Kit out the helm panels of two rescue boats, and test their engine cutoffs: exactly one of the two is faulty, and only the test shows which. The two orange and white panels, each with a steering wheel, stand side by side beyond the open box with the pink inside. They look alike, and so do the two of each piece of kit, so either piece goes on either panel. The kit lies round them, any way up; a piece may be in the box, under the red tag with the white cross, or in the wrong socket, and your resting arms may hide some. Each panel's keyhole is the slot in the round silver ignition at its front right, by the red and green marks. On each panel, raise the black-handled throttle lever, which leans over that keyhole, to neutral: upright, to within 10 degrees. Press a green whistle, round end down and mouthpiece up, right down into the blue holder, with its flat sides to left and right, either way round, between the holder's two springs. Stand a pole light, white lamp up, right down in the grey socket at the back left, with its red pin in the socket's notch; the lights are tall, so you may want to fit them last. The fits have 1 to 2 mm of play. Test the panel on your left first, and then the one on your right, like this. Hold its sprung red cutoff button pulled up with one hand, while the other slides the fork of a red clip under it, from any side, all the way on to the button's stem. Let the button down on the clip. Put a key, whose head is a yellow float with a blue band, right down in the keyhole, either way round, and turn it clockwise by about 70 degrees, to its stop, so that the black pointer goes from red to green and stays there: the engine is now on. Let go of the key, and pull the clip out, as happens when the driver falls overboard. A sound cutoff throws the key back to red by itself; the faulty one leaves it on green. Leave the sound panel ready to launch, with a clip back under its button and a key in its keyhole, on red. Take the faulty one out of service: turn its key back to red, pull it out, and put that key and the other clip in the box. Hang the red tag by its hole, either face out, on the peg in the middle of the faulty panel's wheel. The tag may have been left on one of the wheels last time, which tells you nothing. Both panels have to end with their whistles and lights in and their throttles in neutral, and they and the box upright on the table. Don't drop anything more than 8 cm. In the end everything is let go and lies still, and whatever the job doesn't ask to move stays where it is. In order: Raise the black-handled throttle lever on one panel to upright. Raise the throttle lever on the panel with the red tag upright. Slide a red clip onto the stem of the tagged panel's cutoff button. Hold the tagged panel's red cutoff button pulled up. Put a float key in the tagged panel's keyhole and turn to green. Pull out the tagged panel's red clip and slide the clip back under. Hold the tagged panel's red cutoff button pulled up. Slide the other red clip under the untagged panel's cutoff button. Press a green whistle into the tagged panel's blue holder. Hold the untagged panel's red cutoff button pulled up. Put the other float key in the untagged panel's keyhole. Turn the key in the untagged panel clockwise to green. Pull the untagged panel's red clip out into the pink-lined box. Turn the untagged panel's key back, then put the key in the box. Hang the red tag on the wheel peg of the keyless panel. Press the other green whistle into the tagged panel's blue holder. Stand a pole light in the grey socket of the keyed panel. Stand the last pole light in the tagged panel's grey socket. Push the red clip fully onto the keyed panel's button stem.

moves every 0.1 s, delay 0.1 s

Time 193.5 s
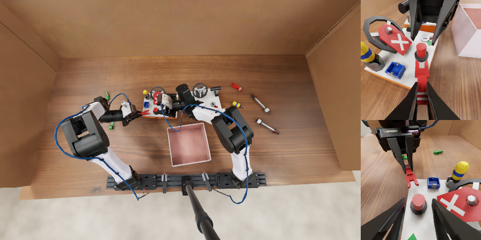C572 R472703334409540507505495600043 L452707327582549528533500406014

R490513500
R493509502
R495506504
R497504504500503499500
R499503505500503499500
